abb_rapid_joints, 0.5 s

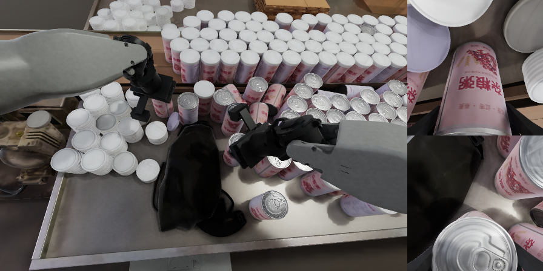R joints -38 -65 75 116 -79 -42 -24, 453 -203 93, 35 25 -90, 56 -83 -1, 64. L joints 63 31 -90 -82 -68 -39 45, 642 21 90, 31 -12 -94, 35 94 0, 64. Camera 259 -60 550, 45 -9 -89, -8 -100 6
T_ROB_R: MoveAbsJ [-38.3,-64.8,75.2,115.7,-78.9,-41.5,-24.1], vmax, fine, tool0;
T_ROB_R: g_MoveTo 63.7;
T_ROB_L: MoveAbsJ [62.5,30.5,-90.3,-82.2,-67.7,-39.1,45.4], vmax, fine, tool0;
T_ROB_L: g_MoveTo 63.6;

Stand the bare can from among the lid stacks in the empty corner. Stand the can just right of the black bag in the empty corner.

T_ROB_R: MoveAbsJ [-41.6,-66.9,71.5,124.1,-85.7,-48.2,-28.6], vmax, fine, tool0;
T_ROB_R: g_MoveTo 22.9;
T_ROB_L: MoveAbsJ [68.2,37.0,-90.8,-94.5,-60.6,-41.3,51.1], vmax, fine, tool0;
T_ROB_L: g_MoveTo 22.5;
